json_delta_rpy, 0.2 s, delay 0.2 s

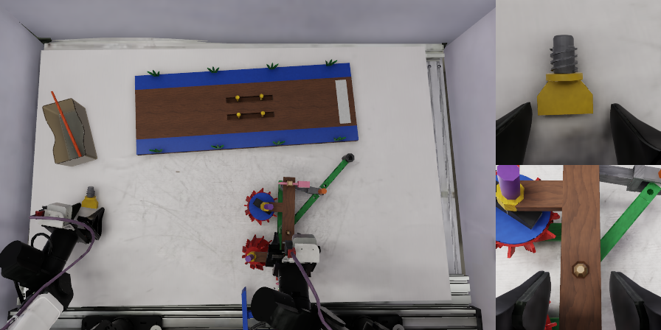R 241 -104 117, 86 -3 -50, -3 -100 2, 46. L 306 401 19, 87 -16 -46, -17 -98 3, 57. Camera 310 -6 841, 13 -1 -99, 0 -100 1

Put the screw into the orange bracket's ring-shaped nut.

{"right": {"position": {"x": 0.5, "y": 0.1, "z": 0.5}}, "left": {"position": {"x": 0.1, "y": 0.3, "z": 0.0}, "grip": 0.65}}
